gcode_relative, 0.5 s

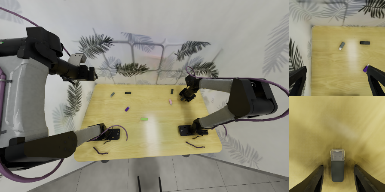R 261 -319 15, 6 -7 -100, -80 -61 -1, 45. L 272 348 299, 47 -2 -88, -3 -100 1, 90. Camera -46 61 645, 48 -5 -88, -5 -100 3

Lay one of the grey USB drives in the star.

T1 G91 G1 X0.6 Y0.3 Z-0.1 A-0.2 B-0.3 C-0.1 S38.3
